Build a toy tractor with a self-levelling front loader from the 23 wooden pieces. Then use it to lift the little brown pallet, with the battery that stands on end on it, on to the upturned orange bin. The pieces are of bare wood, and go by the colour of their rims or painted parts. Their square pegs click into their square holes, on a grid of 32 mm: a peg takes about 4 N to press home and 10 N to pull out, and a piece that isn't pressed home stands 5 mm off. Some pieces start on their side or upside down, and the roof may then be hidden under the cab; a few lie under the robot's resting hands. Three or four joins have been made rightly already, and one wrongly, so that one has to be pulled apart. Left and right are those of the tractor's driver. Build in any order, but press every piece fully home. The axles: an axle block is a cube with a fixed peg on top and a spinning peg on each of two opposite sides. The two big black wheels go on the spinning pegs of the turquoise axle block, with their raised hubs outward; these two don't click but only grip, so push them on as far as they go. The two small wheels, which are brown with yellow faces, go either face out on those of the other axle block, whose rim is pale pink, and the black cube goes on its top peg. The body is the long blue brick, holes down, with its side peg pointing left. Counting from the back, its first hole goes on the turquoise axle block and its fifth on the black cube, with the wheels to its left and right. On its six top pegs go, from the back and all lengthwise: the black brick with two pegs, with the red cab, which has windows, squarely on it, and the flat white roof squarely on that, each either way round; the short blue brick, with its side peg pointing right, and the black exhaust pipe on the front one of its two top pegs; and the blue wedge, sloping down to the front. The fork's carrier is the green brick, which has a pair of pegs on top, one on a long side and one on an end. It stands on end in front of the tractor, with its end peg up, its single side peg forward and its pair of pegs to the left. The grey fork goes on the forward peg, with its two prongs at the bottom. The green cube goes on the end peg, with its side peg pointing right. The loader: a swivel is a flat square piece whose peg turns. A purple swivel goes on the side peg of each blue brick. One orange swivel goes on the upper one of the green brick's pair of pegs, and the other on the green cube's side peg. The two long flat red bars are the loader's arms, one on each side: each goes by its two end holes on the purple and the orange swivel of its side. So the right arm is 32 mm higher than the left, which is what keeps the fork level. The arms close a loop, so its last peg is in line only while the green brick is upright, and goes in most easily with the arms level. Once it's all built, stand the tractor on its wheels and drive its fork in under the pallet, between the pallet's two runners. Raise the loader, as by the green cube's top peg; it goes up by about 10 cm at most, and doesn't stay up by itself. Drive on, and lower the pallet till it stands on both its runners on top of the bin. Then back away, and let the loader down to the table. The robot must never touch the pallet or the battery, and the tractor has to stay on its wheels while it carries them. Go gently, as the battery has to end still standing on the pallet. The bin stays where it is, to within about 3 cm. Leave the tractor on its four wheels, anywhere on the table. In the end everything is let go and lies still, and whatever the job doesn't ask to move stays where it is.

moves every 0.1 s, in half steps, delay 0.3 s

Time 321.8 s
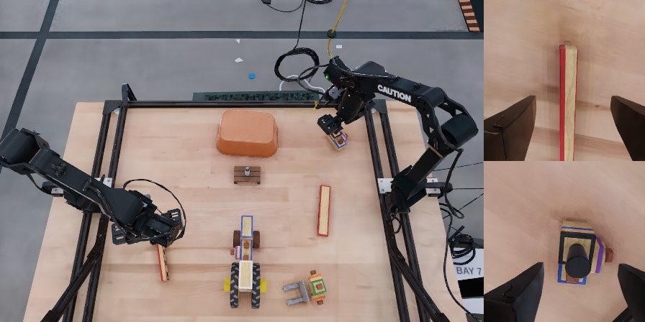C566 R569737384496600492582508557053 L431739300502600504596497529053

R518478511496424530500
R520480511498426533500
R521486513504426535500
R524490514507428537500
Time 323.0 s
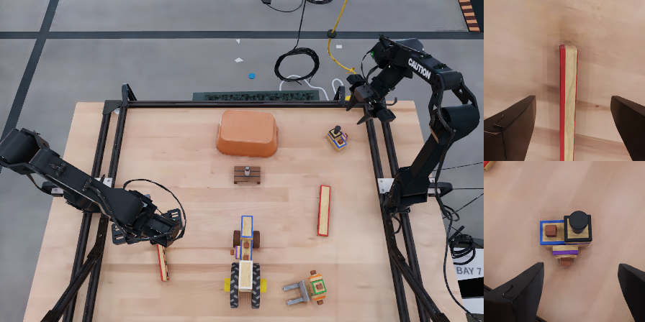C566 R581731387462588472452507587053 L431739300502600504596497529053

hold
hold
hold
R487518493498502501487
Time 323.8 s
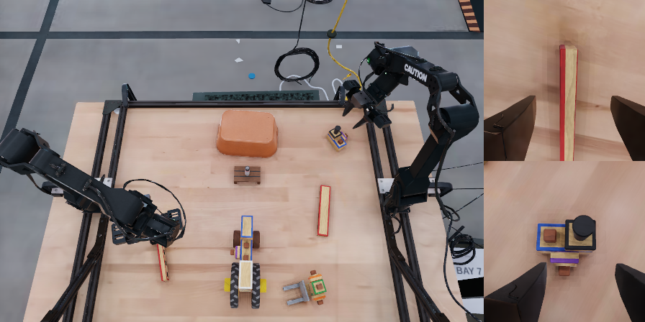C566 R578736385461588472449505586046 L431739300502600504596497529053

R482536492
R493518495
R497506499
hold
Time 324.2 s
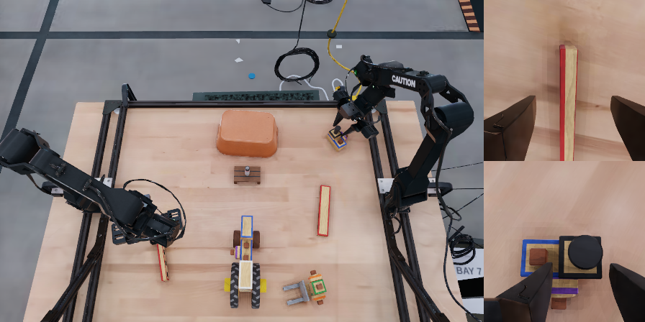C566 R572746382460588473450504587041 L431739300502600504596497529053

hold
hold
hold
R500500500500500500460
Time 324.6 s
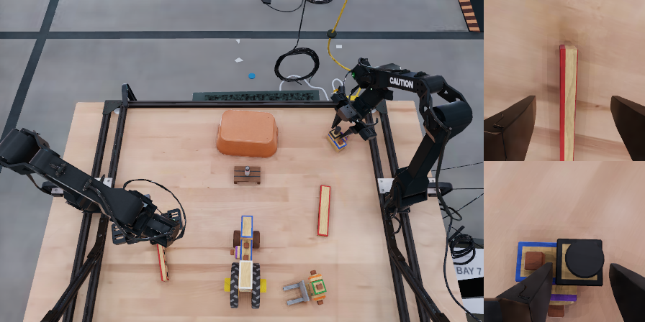C566 R572747382460588473450504586041 L431739300502600504596497529053

R500500500500500500460
R499500498500500500470
R500500500500500500470
R500500500500500500470
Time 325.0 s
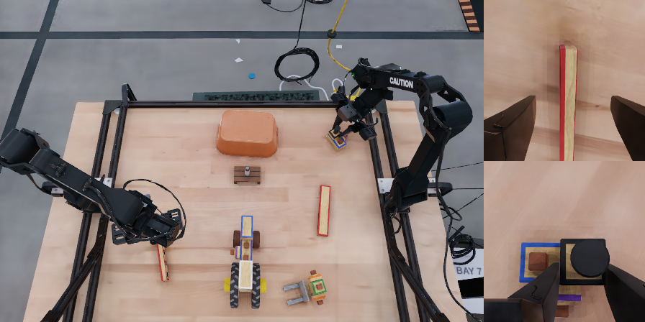C566 R572747382460588473450504586031 L431739300502600504596497529053

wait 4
R499478498
R499454498
R475434468500502491490
R452430435498502485490
R430436409500506479490
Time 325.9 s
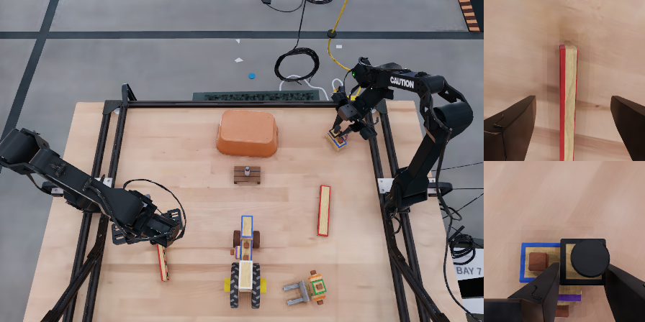C566 R572745382460588473450504586031 L431739300502600504596497529053

R423442401503508477490
R419450394506512478490
R418450395509514479490
R415454394513518486490
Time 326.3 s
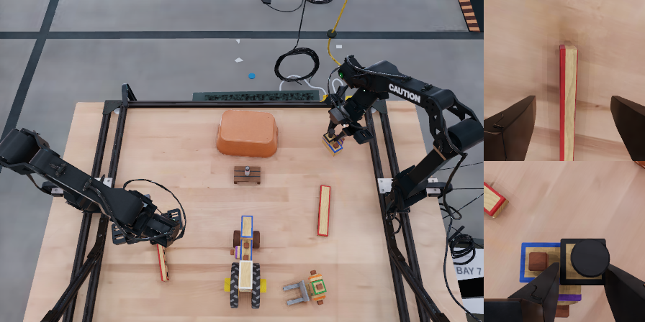C566 R562732368470592473452510587031 L431739300502600504596497529053

R414456392515520489490
R416458392515524498490
R414456392516526505490
R415460394510526510490
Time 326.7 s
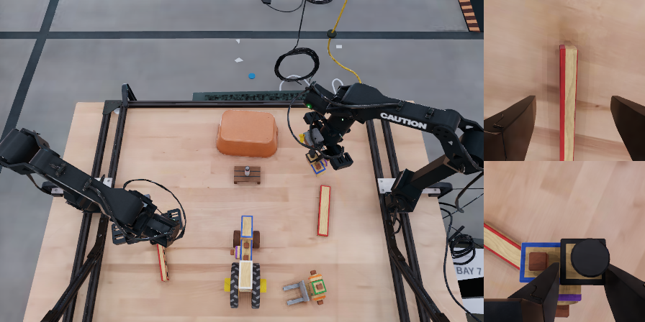C566 R545723347481597483463509592031 L431739300502600504596497529053

R412462393507526517490
R411464392501524522490
R410466390496524525490
R412470393491522526490
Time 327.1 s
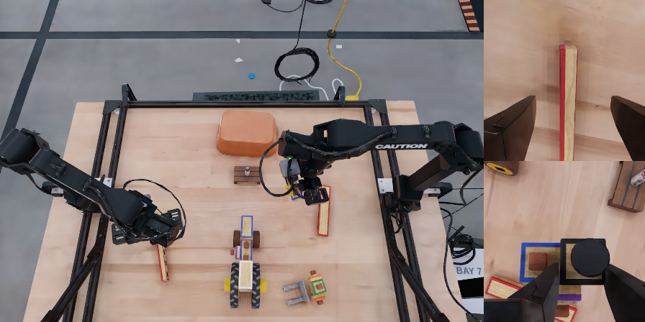C566 R527715326476597496479499598031 L431739300502600504596497529053

R412474393489520525490
R423486405488514519490
R434496420490510515490
R459514452493506508490
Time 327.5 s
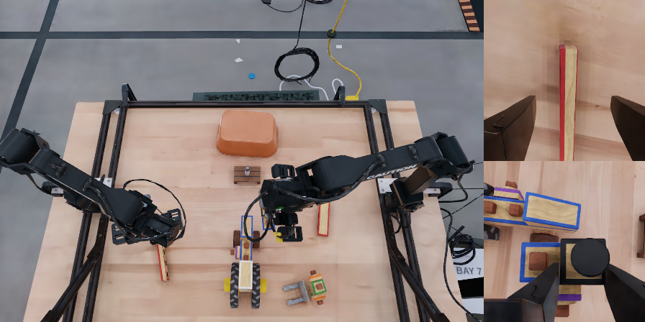C566 R509709304460592499494499600031 L431739300502600504596497529053

R479528475496504505490
R493522495
R499506498
hold
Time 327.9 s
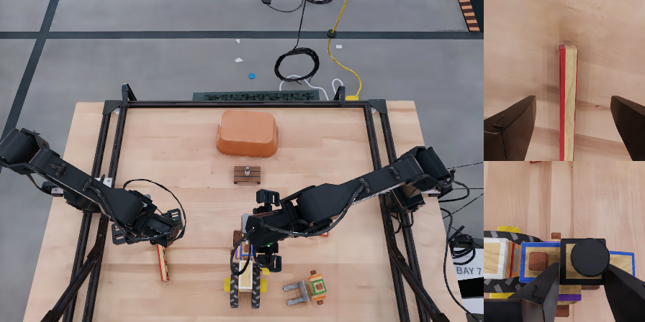C566 R497710290452588496500504600031 L431739300502600504596497529053

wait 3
R500498491501502502490
R503496480
R503506485500504500490
R501516493
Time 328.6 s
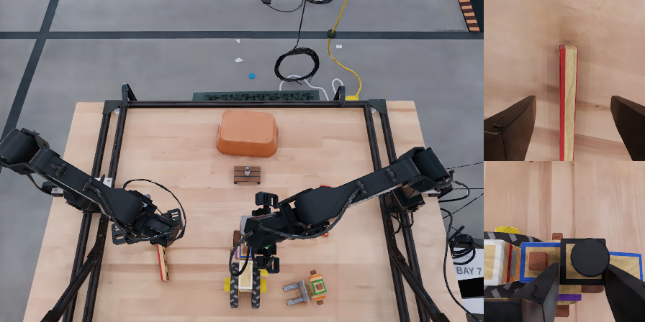C566 R497712290452588496501505600031 L431739300502600504596497529053

R500524500
R499524503
R502520503
R501516502
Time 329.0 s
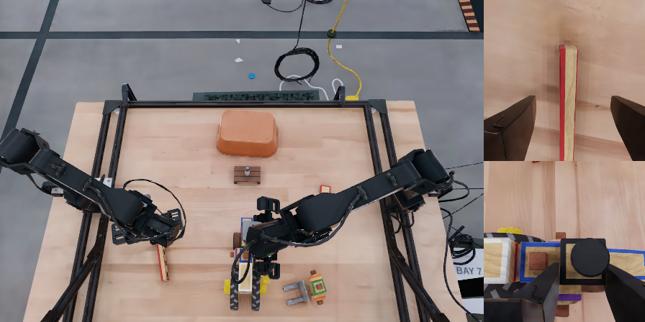C566 R497712287451587497503505600031 L431739300502600504596497529053

R502516503
R502516503
R503514501
R504516502
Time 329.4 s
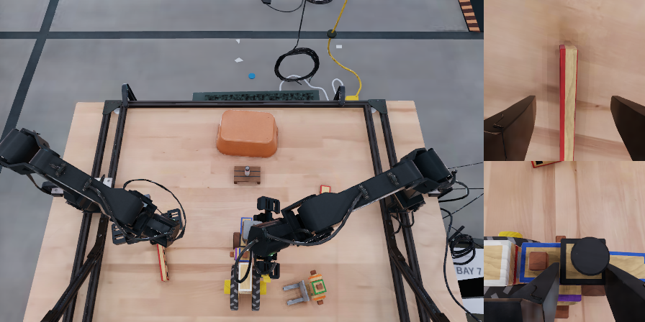C566 R497712287449586497503505600031 L431739300502600504596497529053

R503514501
R503516501
R502516503
R502514503
R502516503
R503514501
R503514501
R502516503
R503500501502500499490
R506486499500500500490
R508484498
R507482501
R503488501
R502496499
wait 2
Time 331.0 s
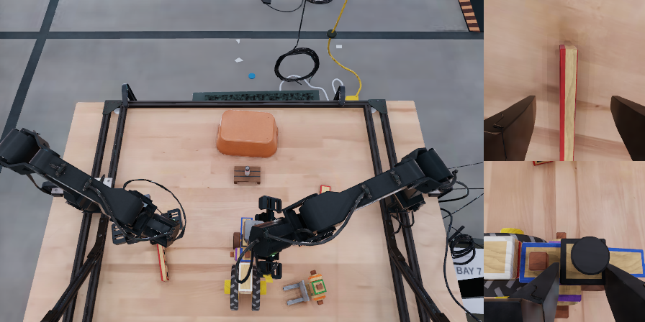C566 R498710287450586497503505600031 L431739300502600504596497529053

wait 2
R496498509501500497490
R495494519
R494504515
R497518506
R500516500
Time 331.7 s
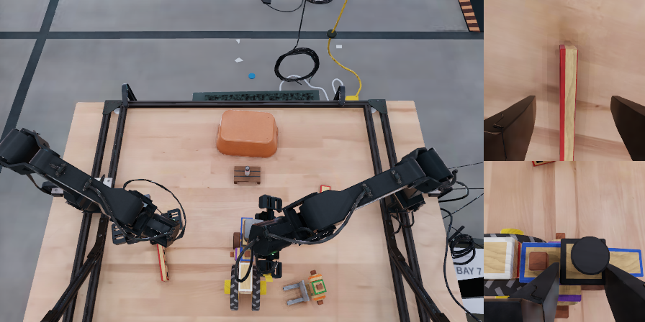C566 R498710288450587497503505600031 L431739300502600504596497529053

R500506500
R502500499
hold
hold
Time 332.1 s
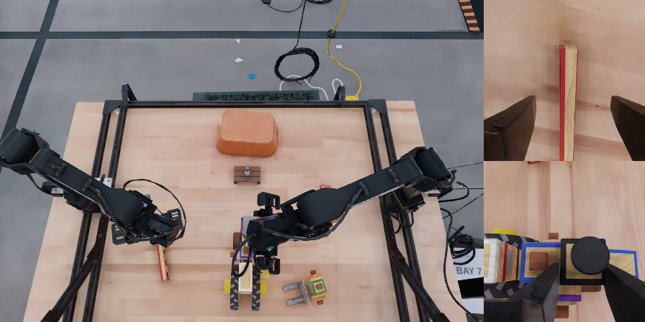C566 R497712290451587497503505600031 L431739300502600504596497529053

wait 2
R499500489
R499500478502498499490
R498508476
R498514485501498502490
R498520497
R498524504
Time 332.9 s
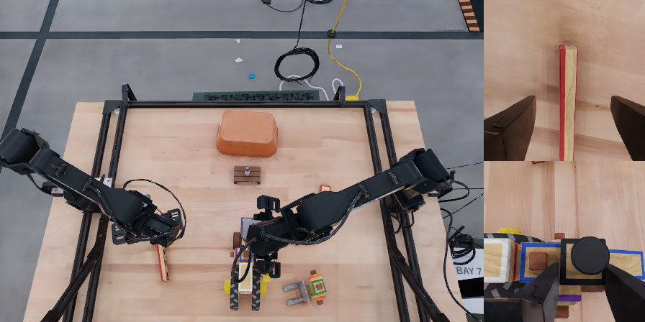C566 R497712287451587497502504600031 L431739300502600504596497529053

R499514503
R498506501
hold
hold
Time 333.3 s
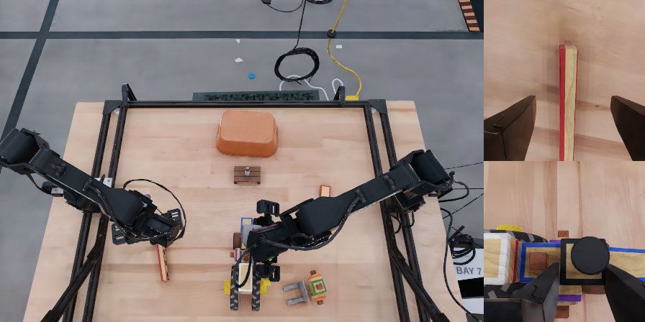C566 R497716286451587497502504600031 L431739300502600504596497529053

hold
R500500500
R502502499
R500504500498500501490
R500504500
R501506502
R502508499
R502508499
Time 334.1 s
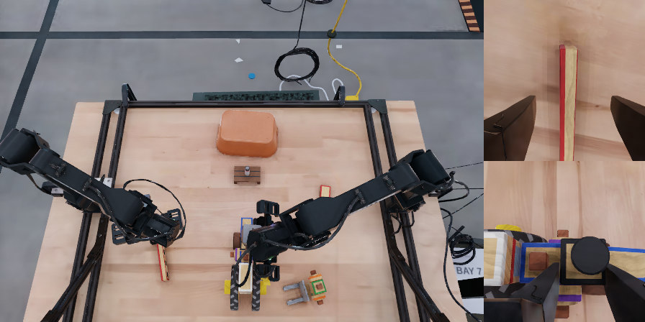C566 R497717286450587497502505600031 L431739300502600504596497529053

R500506500
R503510501
R503512501
R504514500501500497490
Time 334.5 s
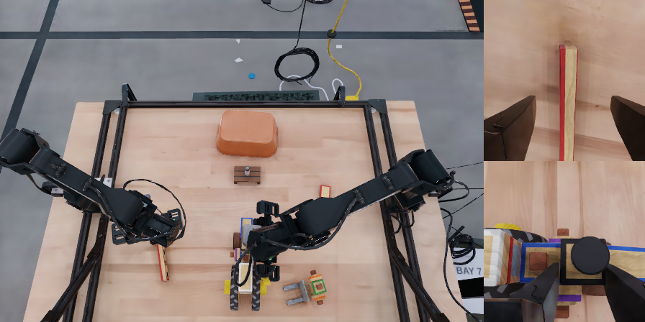C566 R497718286450587497502505600031 L431739300502600504596497529053

R504514500
R504510500
R503512501
R503514501
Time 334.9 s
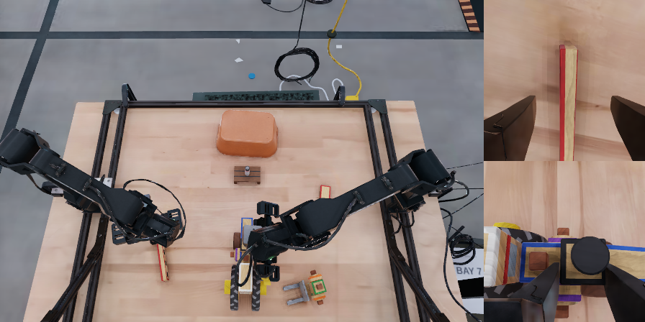C566 R497719286450586496501505600031 L431739300502600504596497529053

R505516502
R505518502502500496490
R505520502503500494490
R506520503503500494490
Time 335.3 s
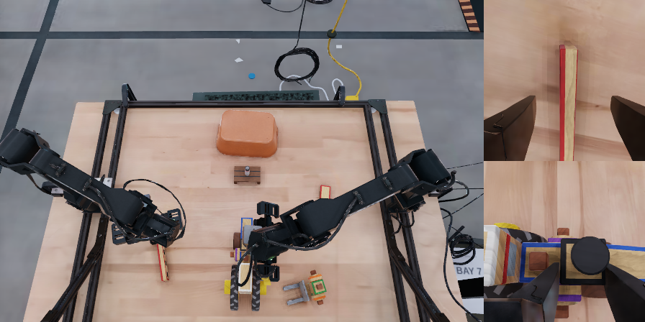C566 R497719286449586496501505600031 L431739300502600504596497529053

R505514502
R505514502
R505514502
R504514502
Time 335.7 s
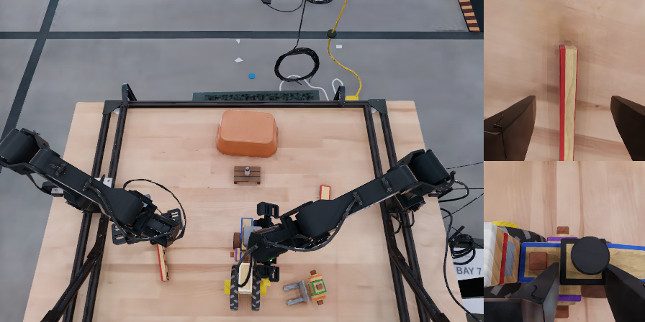C566 R497720286449586497502504600031 L431739300502600504596497529053

R505514502
R505514502
R505514502
R505514502
R505514502 L500522500501502502485
R505512502 L497544502500502504485
R505514502 L497562502499500503490
R505514502 L500566500
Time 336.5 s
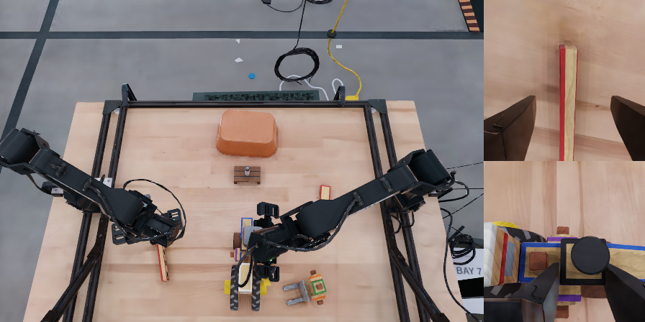C566 R497720286449586497502504600031 L431739300502600504596497529051

R505514502 L500554500
R505514502 L500538500
R505514502 L500520500
R505514502 L500508500
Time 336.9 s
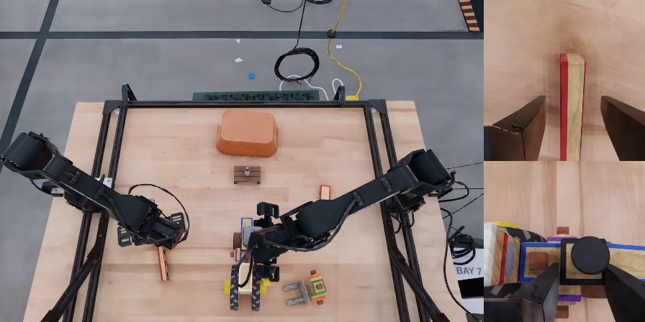C566 R497720286449586497502504600031 L431750301501600503596498529039

R504514502
R505514502
R505512502
R505514502
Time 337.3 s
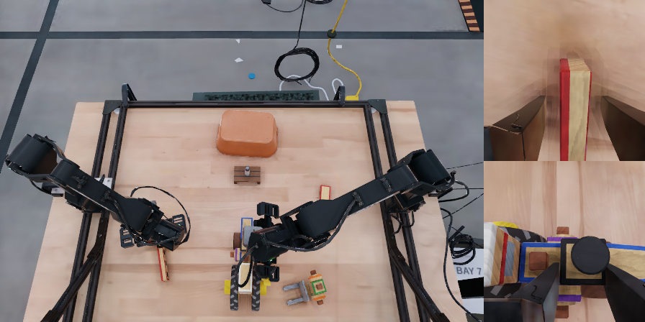C566 R497720286449586497502504600031 L431754301501600504596498529039

R505514502
R505512502
R505514502
R505514502
R504514502
R505514502
R505512502
R500498500500500500514 L500500500500500500462
R496486500498502505509 L500500500500500500462
R497490499499500503507 L500500500500500500475
R499494498 L502500499500500500486
R507478501 L500500500500500500486
R515462498 L500500500500500500486
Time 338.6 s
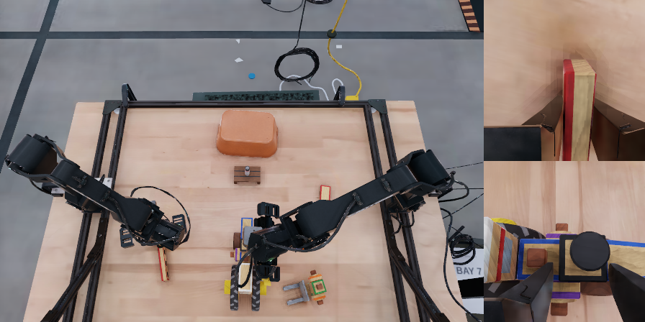C566 R497721286450586497502504600040 L431754301501600503596498529016

R529432507506496503500 L498478501
R539412512512492505500 L498454501
R549414550535482505500 L524428514489480501490
R554428584553472504500 L549414530477460504490
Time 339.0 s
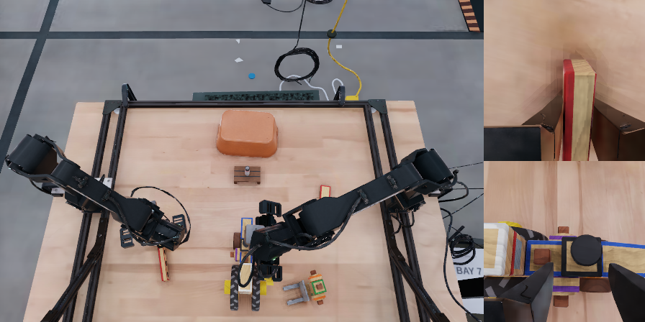C566 R499715286449586497501504600039 L431754301501600503596498529016

R550446605567466501500 L575418543465442506490
R545454608571466499500 L585428548460432507490
R536468613569470493500 L589440551457428506490
R529476617567474488500 L585446548456430507490
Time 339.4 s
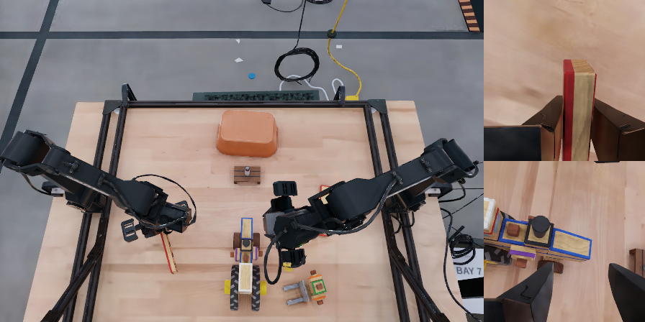C566 R508699298445583511486478597039 L438740304499600494589504546016

R507500597549482489500 L586452550453430506490
R486520577532488491500 L589450551454430503490
R476528543514496497500 L593450555453432502490
R477528524 L596448556452436500490
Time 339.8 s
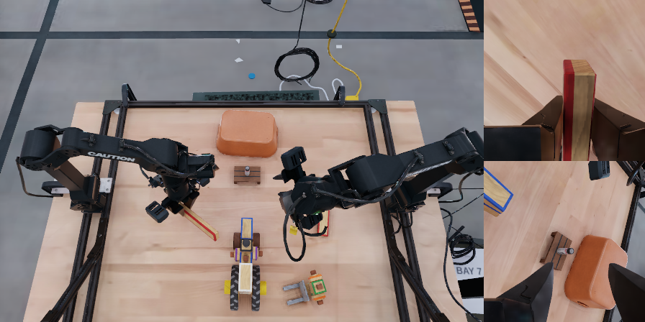C566 R515694321444575536466440572039 L456728313504594465557526578016

R486518508 L588452554458448499490
R498508504 L578460548468460500490
L558470534481476499490
L544478525487486498490
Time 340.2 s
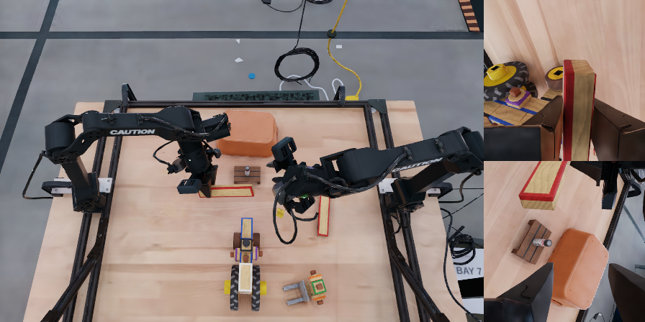C566 R511699330445573541462434565039 L475718323524579444517553583016

L522490511493494499490
L507496505
hold
hold
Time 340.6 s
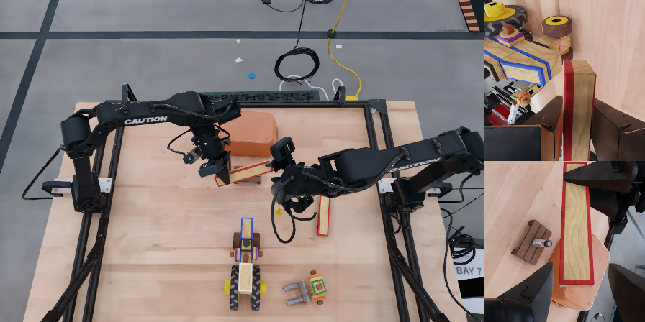C566 R511699330445573541462434565039 L487712329534571439504564577016

hold
R487512510497500499515
R473528518497498499515
R466538526499500498509
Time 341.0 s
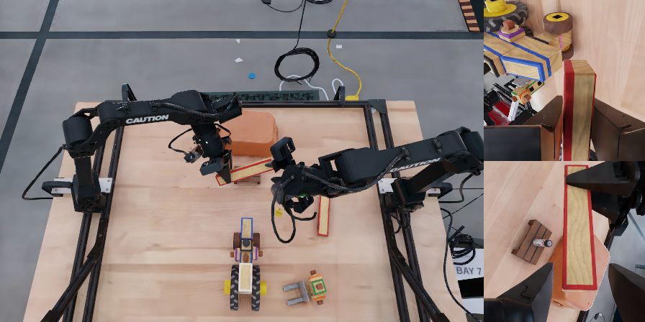C566 R511699330445573541462434565039 L487712329535571438504565576016

R462544526
R469534522
R477526516
R491512508
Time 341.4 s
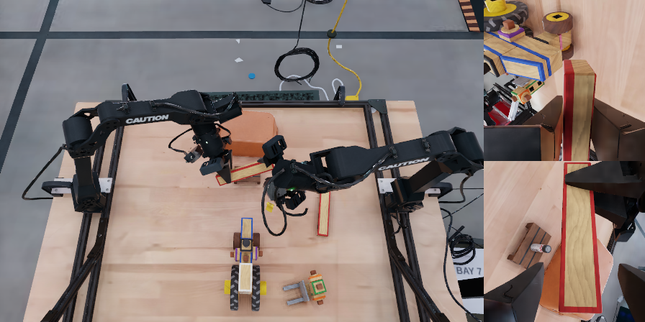C566 R506705333445573540461435566053 L487712329535571438504565576016

R497506502
hold
hold
hold
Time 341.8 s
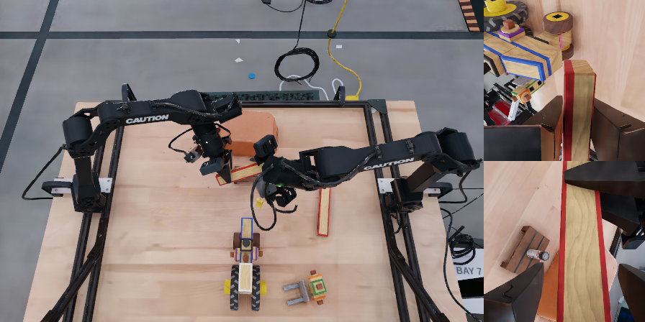C566 R503709336445574540461435566053 L487712329535571438504565576016

R500502500500500500460
R499500503500500500460
R500500500500500500460
R500498500501500502470
R499500498500498500470
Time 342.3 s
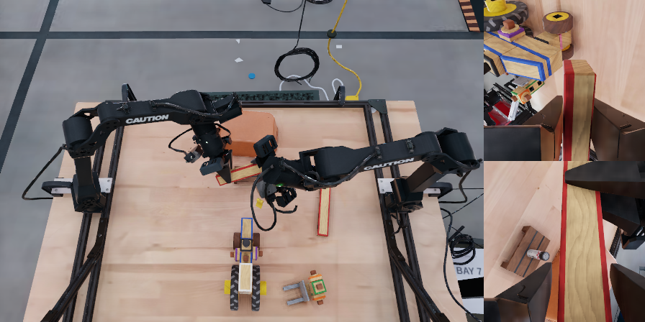C566 R503709336445574540461436566036 L487712330535571438504565576016

R500502500500500500470
hold
hold
hold
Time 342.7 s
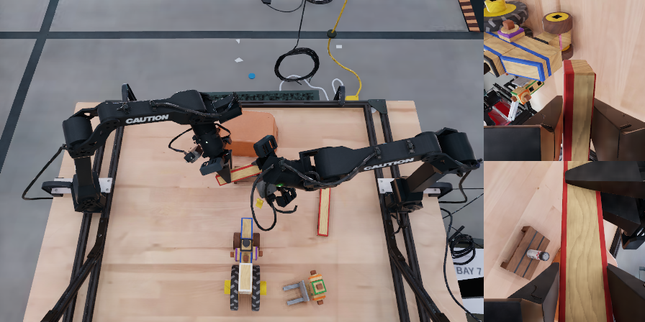C566 R503709336445574540461435566031 L487712330535571439504564576016

hold
L500500500500500500515
L499500498500500500515
L500500500500500500513
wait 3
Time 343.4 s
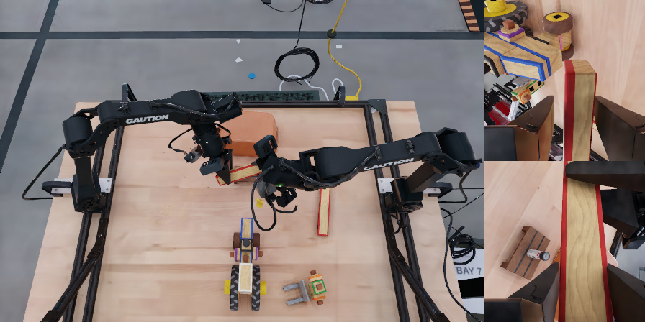C566 R503710336445574540461435566031 L487712329535571438504564576028

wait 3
L492486514
L482470529
L468454541511510491500
L458448544522522483500
L452462529536540470500
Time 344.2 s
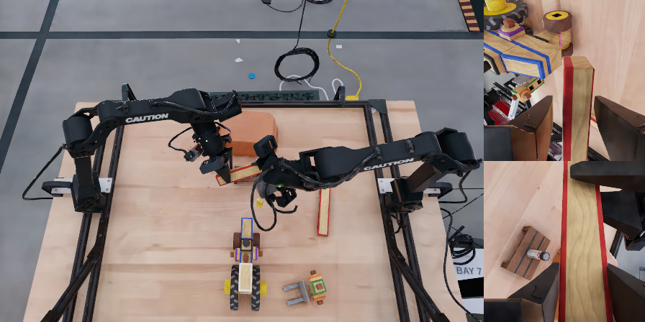C566 R503710336445574540461435566031 L486710331535571439504565576029

L449480511544552464500
L451494498547558462500
L456496495547558462500
L459500493548558463500
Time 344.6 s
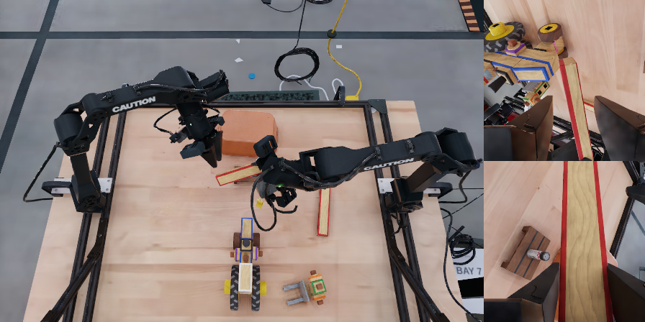C566 R503710336445574540461435566031 L477703338534576444527549583029

L461500492548560463500
L462500494548562466500
L464502493549562468500
R484512495495494496490 L465504490548562471500
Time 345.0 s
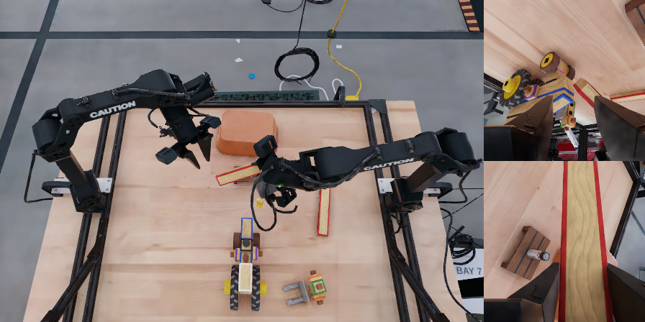C566 R503710336445574540461435566031 L467703337534583455569511572029

R469526490491490492490 L465504490548562471500
R444546481478478485490 L466502492549564472500
R428564474467466478490 L466504492548564475500
R419572470454456476490 L465504490549566477500
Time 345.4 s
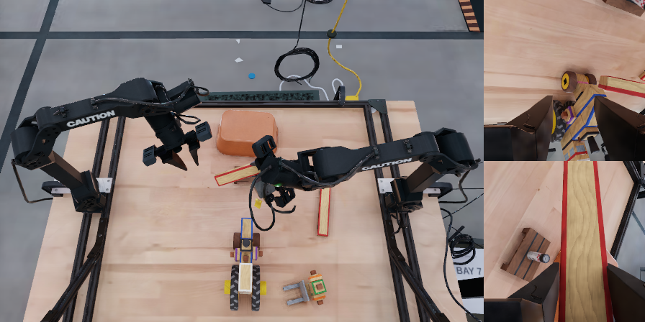C566 R501711336446575538459437566031 L459704337536587467591475533029

R418574468445452476490 L466504489549564477500
R420576467439454482490 L465504487550564479500
R424578467436456488490 L464504488551564480500
R429582471438462496490 L461504488550564483500
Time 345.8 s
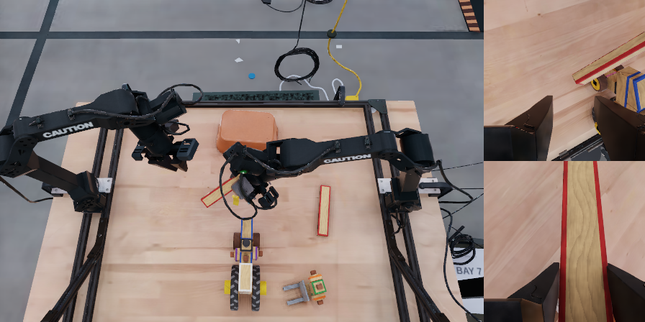C566 R488724329453588504435463567031 L452706336540589478587456480029

R431586475440466500490 L459504489551566485500
R453582483457478501490 L458506487550564488500
R474574491474488503490 L455506486551560489500
R489556497490496503490 L457506485545552491500
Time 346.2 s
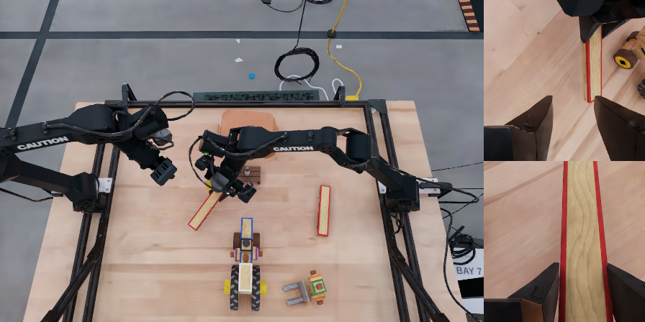C566 R474739322465582454417495555031 L446706335545589488560461431029

R495542498 L460508486539544492500
R499522498 L468506488528532496500
R500508500 L476506490519524501500
L488504495509510500500
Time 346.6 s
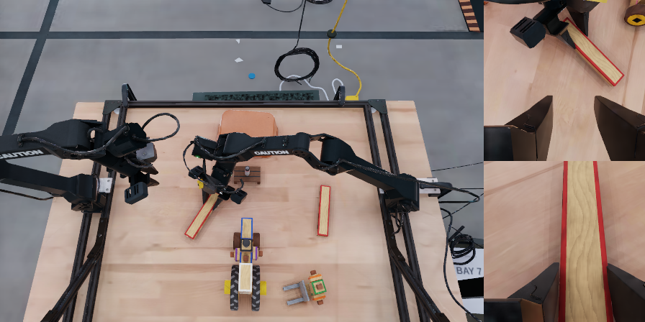C566 R470753320469573439413504549031 L439706333549587498523485404029

L496502498
hold
hold
hold
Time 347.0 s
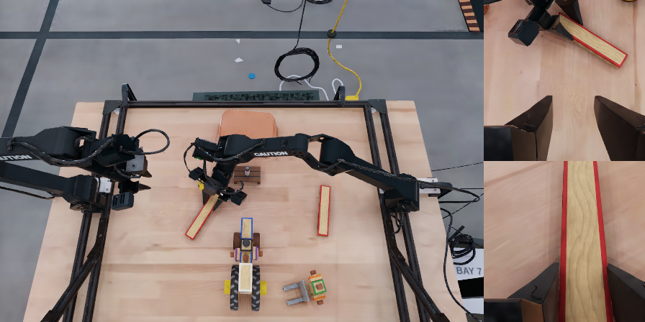C566 R470754320469573439413503548031 L435707331550587500509495400029

R500500500500500500524 L498500501500500500524
R499498498498500501524 L501500502500500500524
R502500499500500500521 L500500500500500500515
hold
